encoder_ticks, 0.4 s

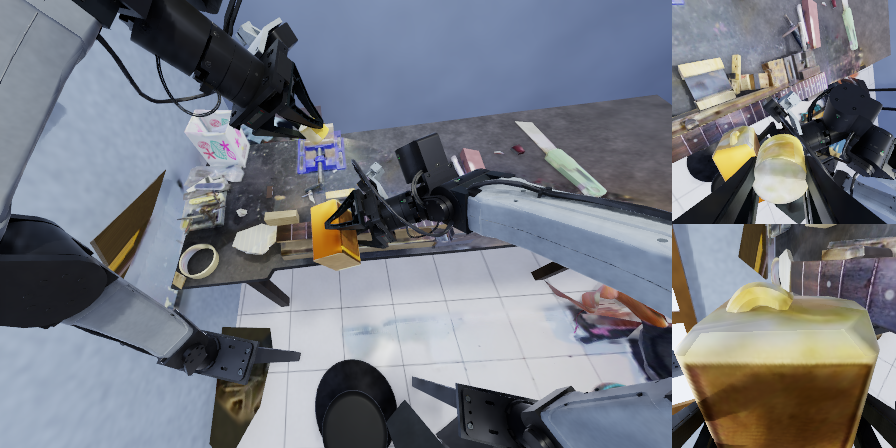R joints 35 102 69 -20 -60 39, 252 43 177, -25 88 -41, 14 -38 -91, 81. L joints -22 101 127 -85 25 -31, 326 98 354, 27 -57 -78, -5 -81 58, 32. Camera 46 -13 564, 49 16 -86, 18 -98 -8
2449,3210,2836,1817,1371,2492,81,1793,3200,3493,1084,2336,1690,32

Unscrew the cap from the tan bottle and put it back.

2333,3105,2701,1845,1342,2441,66,1793,3200,3493,1084,2336,1690,16
